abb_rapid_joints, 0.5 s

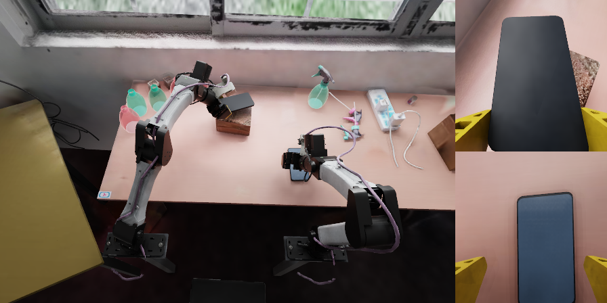R joints 6 79 37 -16 2 7, 317 -280 58, 53 3 -85, -2 -100 -4, 93. L joints -21 146 141 -53 29 38, 535 18 124, 26 -62 -74, -92 -39 0, 81. Camera -169 8 943, 51 -1 -86, 2 -100 2
T_ROB_R: MoveAbsJ [6.4,79.2,36.9,-15.6,1.8,7.3], vmax, fine, tool0;
T_ROB_R: g_MoveTo 93.5;
T_ROB_L: MoveAbsJ [-20.9,146.2,141.4,-53.2,29.2,37.7], vmax, fine, tool0;
T_ROB_L: g_MoveTo 81.1;

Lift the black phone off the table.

T_ROB_R: MoveAbsJ [5.4,80.4,37.6,-17.0,3.0,6.3], vmax, fine, tool0;
T_ROB_R: g_MoveTo 94.4;
T_ROB_L: MoveAbsJ [-20.9,146.4,141.5,-53.2,29.7,37.6], vmax, fine, tool0;
T_ROB_L: g_MoveTo 40.9;
